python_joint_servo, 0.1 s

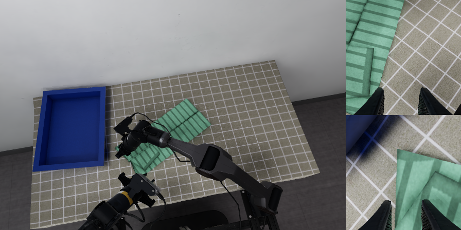R joints 52 144 -128 17 59 9, 306 198 46, 1 42 -91, 62 -71 -33, 24. L joints -51 45 -27 -2 32 1, 147 115 171, 44 -52 -73, -78 -63 -1, 27. Camera 23 50 1036, 37 -8 -93, -20 -98 0
right.servo_j([0.904, 2.521, -2.233, 0.300, 1.030, 0.149])
right.gripper.move(0.024)
left.servo_j([-0.883, 0.782, -0.471, -0.028, 0.560, 0.012])
left.gripper.move(0.027)

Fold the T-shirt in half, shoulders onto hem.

right.servo_j([0.903, 2.526, -2.239, 0.300, 1.032, 0.148])
right.gripper.move(0.023)
left.gripper.move(0.028)
